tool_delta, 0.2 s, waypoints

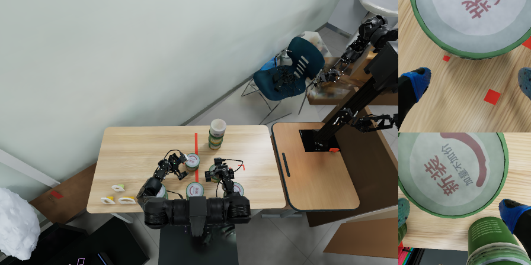R 141 1235 423, -2 99 17, 99 0 13, 95. L -73 1267 499, 49 82 30, 51 1 -86, 95. Camera 1322, 2 86 51, 100 -2 0

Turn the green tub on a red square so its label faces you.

R506498507500500500471 L499501500500499500500
